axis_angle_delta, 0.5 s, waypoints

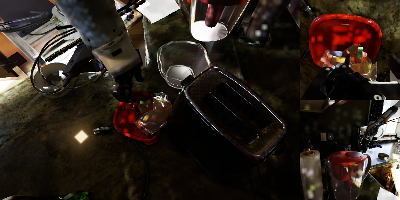R 470 -126 88, 20 11 -97, -43 90 1, 66. Camera 687 -307 568, -30 34 -89, 75 66 0

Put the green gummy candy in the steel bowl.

position: 0.9 -0.4 0.2; rotation: -0.34 -0.91 0.24 1.3; gripper: 6.6
